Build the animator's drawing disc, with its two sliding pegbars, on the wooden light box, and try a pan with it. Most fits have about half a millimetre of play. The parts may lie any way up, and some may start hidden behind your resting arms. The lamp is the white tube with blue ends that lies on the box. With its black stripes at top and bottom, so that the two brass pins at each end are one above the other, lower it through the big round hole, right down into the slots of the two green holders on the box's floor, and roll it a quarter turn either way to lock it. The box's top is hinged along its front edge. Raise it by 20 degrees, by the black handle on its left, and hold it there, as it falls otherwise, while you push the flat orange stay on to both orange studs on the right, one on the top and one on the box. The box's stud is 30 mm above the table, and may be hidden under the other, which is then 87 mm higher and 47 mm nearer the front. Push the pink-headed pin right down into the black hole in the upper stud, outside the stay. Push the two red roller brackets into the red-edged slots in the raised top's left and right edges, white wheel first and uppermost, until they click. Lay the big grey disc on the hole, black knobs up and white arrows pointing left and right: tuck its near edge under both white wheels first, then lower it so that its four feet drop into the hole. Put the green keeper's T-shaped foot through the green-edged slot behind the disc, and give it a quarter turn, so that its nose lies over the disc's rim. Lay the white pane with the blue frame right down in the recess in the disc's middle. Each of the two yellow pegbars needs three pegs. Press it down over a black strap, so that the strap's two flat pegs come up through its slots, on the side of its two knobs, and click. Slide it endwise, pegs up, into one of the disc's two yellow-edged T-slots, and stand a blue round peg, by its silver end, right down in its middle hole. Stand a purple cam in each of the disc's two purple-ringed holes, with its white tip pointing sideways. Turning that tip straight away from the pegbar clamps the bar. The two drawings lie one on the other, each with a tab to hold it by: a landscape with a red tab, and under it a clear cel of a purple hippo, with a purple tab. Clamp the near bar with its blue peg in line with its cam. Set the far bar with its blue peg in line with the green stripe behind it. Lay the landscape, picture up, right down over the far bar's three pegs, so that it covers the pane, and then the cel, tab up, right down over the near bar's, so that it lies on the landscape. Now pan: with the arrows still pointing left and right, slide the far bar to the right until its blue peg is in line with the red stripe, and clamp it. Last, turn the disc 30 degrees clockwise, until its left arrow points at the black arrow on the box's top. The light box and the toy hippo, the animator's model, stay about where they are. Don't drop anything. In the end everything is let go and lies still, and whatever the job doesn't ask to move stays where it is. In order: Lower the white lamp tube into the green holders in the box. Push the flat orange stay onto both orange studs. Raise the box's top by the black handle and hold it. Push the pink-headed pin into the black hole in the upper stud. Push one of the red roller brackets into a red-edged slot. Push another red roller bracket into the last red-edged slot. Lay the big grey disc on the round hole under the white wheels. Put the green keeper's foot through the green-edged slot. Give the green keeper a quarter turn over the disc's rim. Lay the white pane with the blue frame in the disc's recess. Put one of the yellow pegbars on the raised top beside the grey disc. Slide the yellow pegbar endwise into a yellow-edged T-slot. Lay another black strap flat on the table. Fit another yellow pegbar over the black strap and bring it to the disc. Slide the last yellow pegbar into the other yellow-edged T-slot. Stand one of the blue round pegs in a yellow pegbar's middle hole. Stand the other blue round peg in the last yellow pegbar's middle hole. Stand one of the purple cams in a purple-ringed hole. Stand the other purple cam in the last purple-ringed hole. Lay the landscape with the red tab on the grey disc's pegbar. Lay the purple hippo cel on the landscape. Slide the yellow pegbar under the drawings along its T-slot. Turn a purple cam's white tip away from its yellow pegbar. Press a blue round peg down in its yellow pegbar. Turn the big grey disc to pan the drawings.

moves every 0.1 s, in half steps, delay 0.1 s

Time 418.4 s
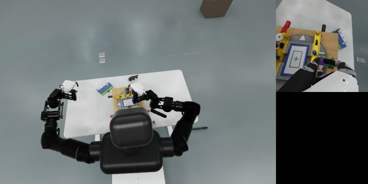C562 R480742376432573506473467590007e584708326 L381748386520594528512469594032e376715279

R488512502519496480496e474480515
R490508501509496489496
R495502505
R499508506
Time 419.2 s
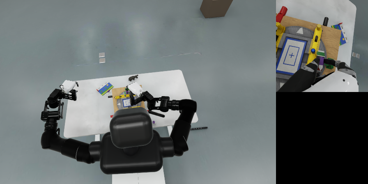C562 R478746377440579513466461586007e580706329 L381748386520594528512469594032e376715279

R499514504
R500508502e496494503
Re496492501
R498496502
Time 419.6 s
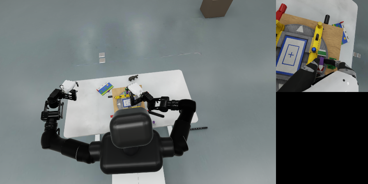C562 R478748378441579512466461586007e579706329 L381748386520594528512469594032e376715279

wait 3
R500500500
R502500498
R502504500
R502508502
R501510504
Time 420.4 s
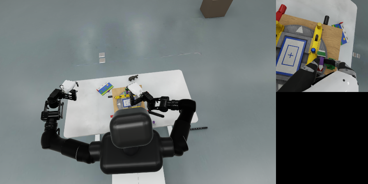C562 R478748378440579512467461586007e579706329 L381748386520594528512469594032e376715279

R500512502
R500512502
R500512502
R501514504
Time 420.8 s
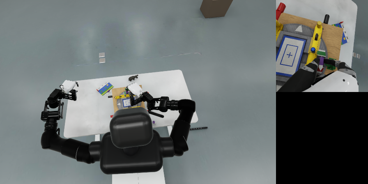C562 R477749378440579512466461586007e579707329 L381748386520594528512469594032e376715279

R500500500500500500497
R500500500
hold
hold
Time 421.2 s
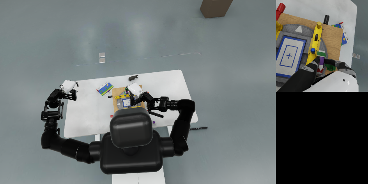C562 R477750378439579512466461585007e578707329 L381748386520594528512469594032e376715279

hold
R504500499
R506500499
R506502501
R504506502
R502508502
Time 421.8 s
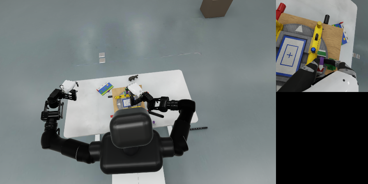C562 R477750378440579512466461585007e579707329 L381748386520594528512469594032e376715279

R502510502
R502512502
R501512504
R503512506
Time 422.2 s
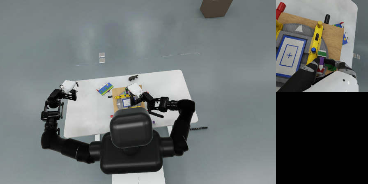C562 R477751379439579512466461585007e578708329 L381748386520594528512469594032e376715279

R501510504
R501508504
R501508504
R501506504
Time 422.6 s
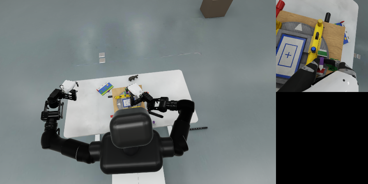C562 R477752379440579512466461586007e578708329 L381748386520594528512469594032e376715279

R502504502
R500500500
hold
hold
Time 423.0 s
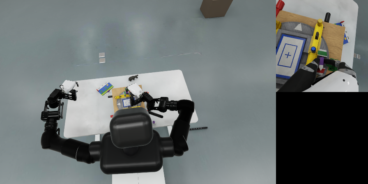C562 R477752379439579512466461586007e578709330 L381748386520594528512469594032e376715279

hold
R500500500500500500524
R500500500500500500524
R500500500500500500514
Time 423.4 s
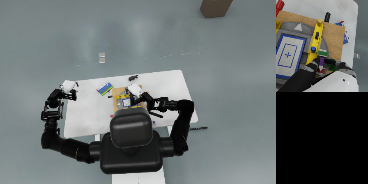C562 R477752379440579512466461586015e578709330 L381748386520594528512469594032e376715279

R500500500500500500505
hold
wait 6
R501484492
R502468486
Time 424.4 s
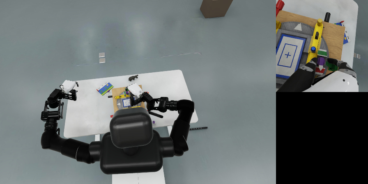C562 R477752379440579512466461586022e578708329 L381748386520594528512469594032e376715279

R519460474502492498511
R537466464503484494511
R553486463503480490507
R559502463504478488500
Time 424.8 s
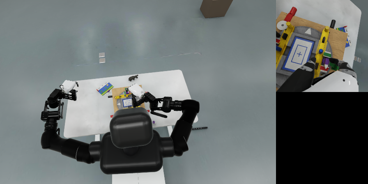C562 R481746372441580507457461582030e584703326 L381748386520594528512469594032e376715279

R554510471504484488500
R554512473503484490500
R555518463503478490500
R552518470503482490500
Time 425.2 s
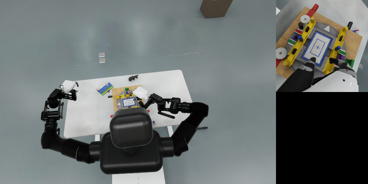C562 R490748363447585500442463572030e594699320 L381748386520594528512469594032e376715279

R552520470503484490500
R555524465504480488500
R553522466501482490500
R550522468501482490500
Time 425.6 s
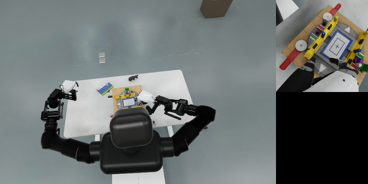C562 R500753355454588495429466561030e600696313 L381748386520594528512469594032e376715279

R553528464503480490500
R550526470503484490500
R550528470501484490500
R551530466503480490500
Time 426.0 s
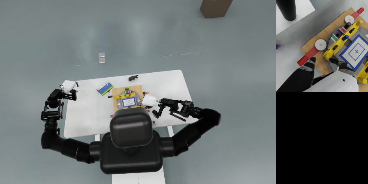C562 R510758347462592490418471549030e605694307 L381748386520594528512469594032e376715279

R549532468503482490500e518506472
R549532466501482490500e515506476
R553542461499482490500
R549536466501482490500
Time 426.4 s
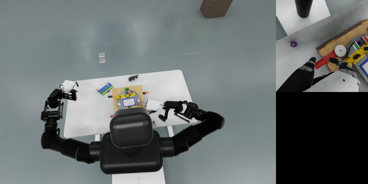C562 R519765339470595487409476535030e607695302 L381748386520594528512469594032e376715279

R547538466501480490500
R545538467503482492500
R538534473503486494500
R529530478501490494500
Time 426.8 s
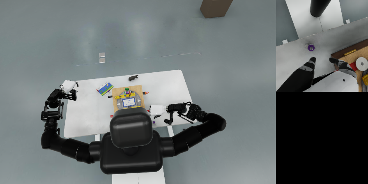C562 R529773332479597485404482521030e609695300 L381748386520594528512469594032e376715279

R520528482501492496500
R516524484501492496500
R512520487498494498500
R503516492
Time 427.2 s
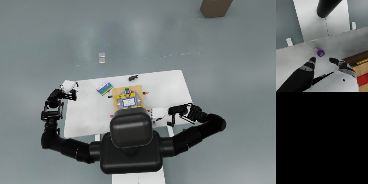C562 R533778329483597485402485514030e609696300 L381748386520594528512469594032e376715279

R499516494
R497514496
R499514496
R499514496
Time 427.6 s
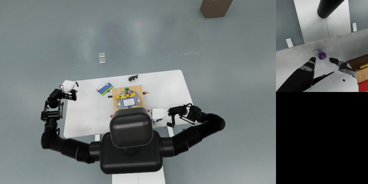C562 R533781328483597484402485514030e608697301 L381748386520594528512469594032e376715279

R497512496
R497512496
R498508498
Re497494506
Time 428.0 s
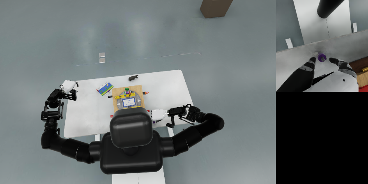C562 R532783328483597484402485514030e608698302 L381748386520594528512469594032e376715279

hold
R497494506
R498496502
hold
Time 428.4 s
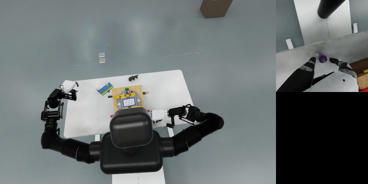C562 R533783327483597484402485514030e608698302 L381748386520594528512469594032e376715279

hold
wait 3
R500504500
R498510500
R498512500
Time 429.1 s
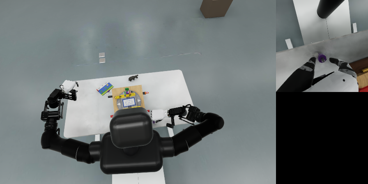C562 R532784328483597484402485514030e608698302 L381748386520594528512469594032e376715279

R498512498
R500512498
R501512496
R500508498
